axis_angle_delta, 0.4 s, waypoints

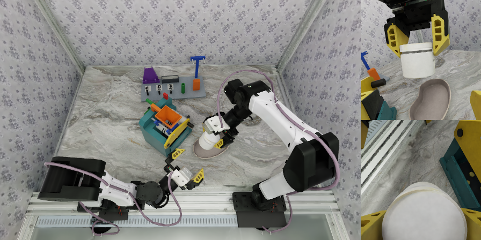R 200 -113 190, -28 60 -75, 86 50 8, 62. L 112 -37 179, 70 -71 2, -69 -68 -25, 85. Camera -112 -3 855, 50 1 -86, 0 -100 -1

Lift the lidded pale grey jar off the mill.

right position: -3.5 1.6 2.5; rotation: 0.93 0.05 0.37 5.7; gripper: 2.0
left position: 0.8 -0.8 0.7; rotation: -0.76 0.00 0.65 2.1; gripper: 8.6
